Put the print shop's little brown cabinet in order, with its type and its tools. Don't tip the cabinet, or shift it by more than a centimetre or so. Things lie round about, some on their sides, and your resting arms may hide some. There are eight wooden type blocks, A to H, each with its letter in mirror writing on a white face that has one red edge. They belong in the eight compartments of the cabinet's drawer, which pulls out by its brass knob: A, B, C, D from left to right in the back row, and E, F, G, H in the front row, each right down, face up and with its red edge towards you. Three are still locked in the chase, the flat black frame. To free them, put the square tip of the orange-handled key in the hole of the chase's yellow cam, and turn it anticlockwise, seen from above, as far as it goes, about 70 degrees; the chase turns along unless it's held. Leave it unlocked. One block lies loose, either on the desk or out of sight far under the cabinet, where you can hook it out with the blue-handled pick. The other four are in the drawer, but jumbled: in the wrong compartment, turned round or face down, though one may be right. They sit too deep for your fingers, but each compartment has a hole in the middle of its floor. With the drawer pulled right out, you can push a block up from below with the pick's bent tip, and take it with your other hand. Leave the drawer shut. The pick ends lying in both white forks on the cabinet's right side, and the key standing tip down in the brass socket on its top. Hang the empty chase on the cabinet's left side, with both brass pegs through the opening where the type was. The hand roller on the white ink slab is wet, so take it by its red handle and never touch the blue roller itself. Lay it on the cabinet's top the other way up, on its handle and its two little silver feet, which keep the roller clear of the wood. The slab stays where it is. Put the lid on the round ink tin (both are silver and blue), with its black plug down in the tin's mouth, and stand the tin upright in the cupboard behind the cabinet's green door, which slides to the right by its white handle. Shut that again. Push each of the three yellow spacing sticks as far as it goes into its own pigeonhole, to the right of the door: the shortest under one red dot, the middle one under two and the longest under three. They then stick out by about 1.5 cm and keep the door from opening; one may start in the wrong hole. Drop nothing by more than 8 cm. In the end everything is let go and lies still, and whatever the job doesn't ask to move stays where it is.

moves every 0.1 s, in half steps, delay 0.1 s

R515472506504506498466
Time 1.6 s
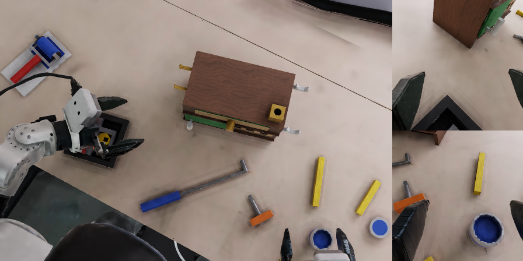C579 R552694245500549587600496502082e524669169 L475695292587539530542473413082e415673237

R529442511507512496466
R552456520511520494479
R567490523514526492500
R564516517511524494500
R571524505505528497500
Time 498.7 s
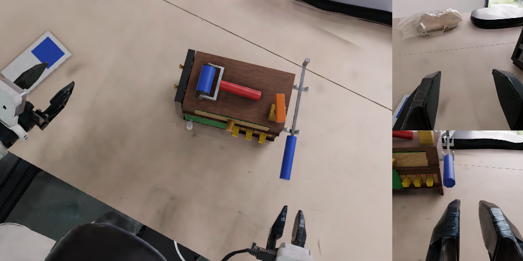C579 R542681252528523593596501471020e531658165 L447672306556520580582500443050e407661224

R582468462504506495500
R579470466504506495500
R559478475503506496500
R553482480503506496500
R548486483
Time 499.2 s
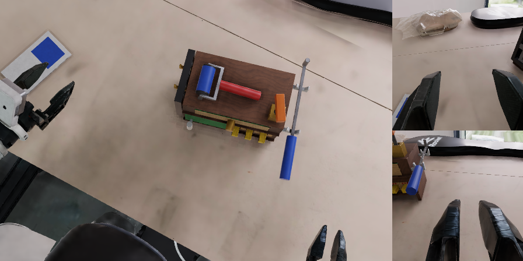C579 R556675246530520593595501469020e531649161 L447672306556520580582500443050e407661224

R549490482
R543490483
R537492484498504496500
R533492486498504496500
R530494488498504496500
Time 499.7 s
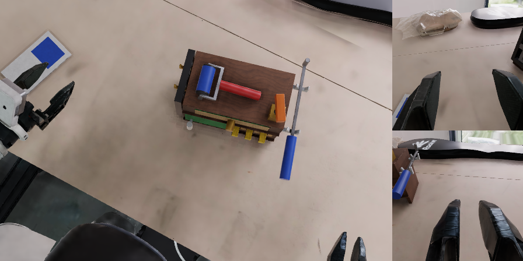C579 R562673243531520593595501468020e532647161 L447672306556520580582500443050e407661224

R530494488498504496500
R530494488498506496500
R530494488500506496500
R524496489
R518498490
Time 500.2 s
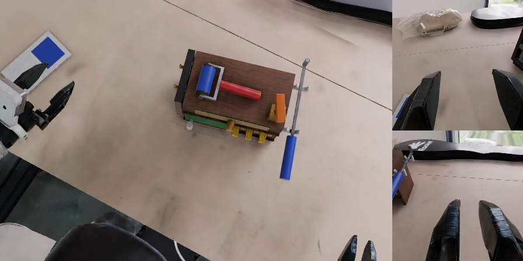C579 R565673242532519593595501467020e532647161 L447672306556520580582500443050e407661224

R514496492
R515496494
R515496494
R515496494
R511496494
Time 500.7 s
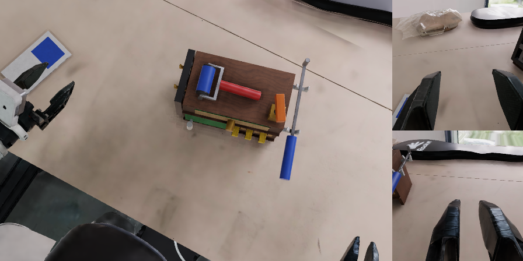C579 R566673242532519593594500467020e532647161 L447672306556520580582500443050e407661224

R507498496
hold
hold
hold
hold
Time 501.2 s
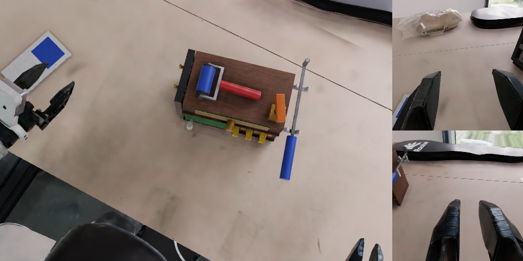C579 R567672241534519592594500466020e532646161 L447672306556520580582500443050e407661224

hold
hold
hold
hold
hold
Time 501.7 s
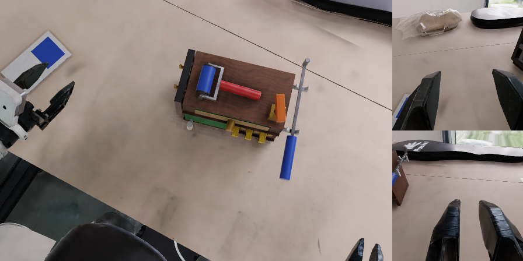C579 R567672241534519592594500466020e532646161 L447672306556520580582500443050e407661224

hold
hold
hold
hold
hold
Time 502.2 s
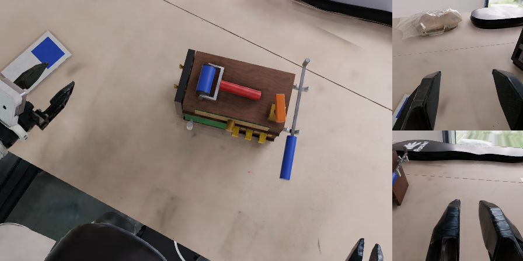C579 R567672241534519592594499466020e532646161 L447672306556520580582500443050e407661224

done
